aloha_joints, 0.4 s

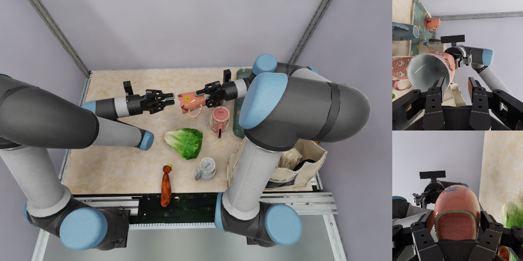R joints -194 -65 101 -46 -27 -80, 474 -59 218, -23 97 -7, -2 -8 -100, 66. L joints -203 -63 131 -238 -143 -80, 440 53 269, 24 -96 -12, 0 -12 99, 34. Camera -7 -45 909, 44 0 -90, -2 -100 -1
[-3.536, -1.094, 2.293, -4.149, -2.492, -1.392, 0.40, -3.385, -1.127, 1.768, -0.801, -0.479, -1.390, 0.77]

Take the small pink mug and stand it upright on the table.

[-3.556, -1.056, 2.283, -4.240, -2.456, -1.467, 0.40, -3.385, -1.078, 1.711, -0.661, -0.503, -1.537, 0.31]
